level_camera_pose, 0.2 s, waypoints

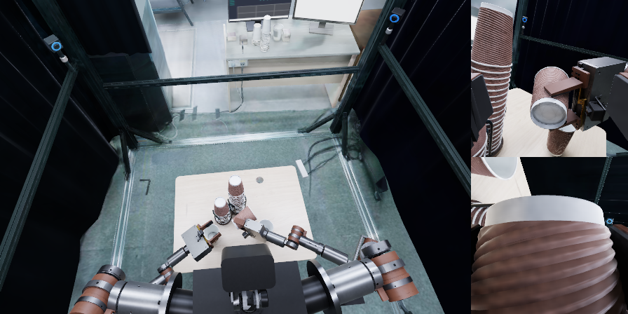R -16 1293 416, -85 27 45, -26 -96 9, 65. L -133 1224 368, 80 -14 58, 54 -24 -81, 72. Camera 1514, -2 85 53, 100 3 0
R496823354415527545474404509065 L467806342580486558554476419072

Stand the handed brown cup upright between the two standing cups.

R494830353420537548456410496062 L456806339581486558554476419072
